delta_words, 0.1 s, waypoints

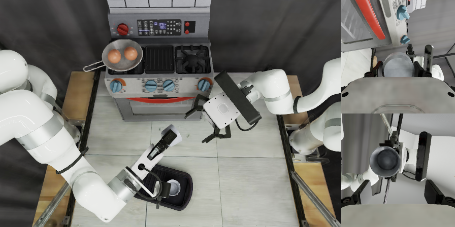R 78 641 247, -81 6 -58, 58 20 -79, 85. L 5 667 233, 66 0 75, 12 -99 -11, 61. Camera 984, 1 90 43, 100 -1 0

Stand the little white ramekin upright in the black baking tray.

R right 3 up 7 away 8 tipnear 2 tipleft 2 open 1 L right 21 up 19 near 10 tipaway 7 cw 2 tipright 6 close 8
